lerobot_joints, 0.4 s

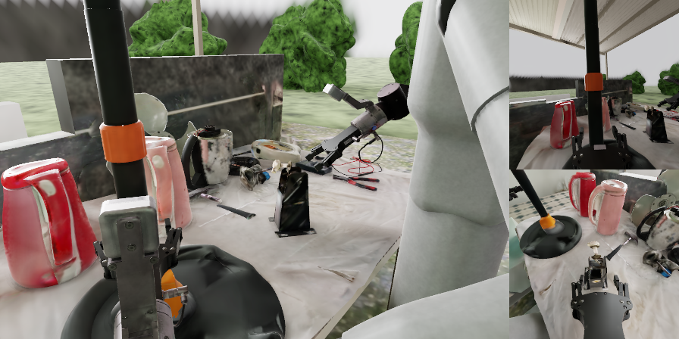R joints -25 44 -11 -136 28 40 10, 328 -94 190, 58 58 -58, 70 -71 0, 71. L joints 32 43 -22 -72 -66 -30 -72, 339 439 231, 81 -57 17, -57 -82 -1, 71. Camera -23 659 473, 55 -76 -35, -81 -59 -1
{"right_j1.pos": -24.5, "right_j2.pos": 44.5, "right_j3.pos": -10.5, "right_j4.pos": -135.7, "right_j5.pos": 28.1, "right_j6.pos": 40.0, "right_j7.pos": 9.9, "right_grip.pos": 100, "left_j1.pos": 31.8, "left_j2.pos": 43.2, "left_j3.pos": -22.5, "left_j4.pos": -71.7, "left_j5.pos": -66.0, "left_j6.pos": -30.0, "left_j7.pos": -71.7, "left_grip.pos": 100}

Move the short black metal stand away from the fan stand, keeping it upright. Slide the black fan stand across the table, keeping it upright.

{"right_j1.pos": -24.9, "right_j2.pos": 44.9, "right_j3.pos": -10.6, "right_j4.pos": -135.7, "right_j5.pos": 27.8, "right_j6.pos": 38.7, "right_j7.pos": 10.4, "right_grip.pos": 100, "left_j1.pos": 30.3, "left_j2.pos": 43.7, "left_j3.pos": -21.3, "left_j4.pos": -70.1, "left_j5.pos": -66.3, "left_j6.pos": -30.2, "left_j7.pos": -72.3, "left_grip.pos": 100}
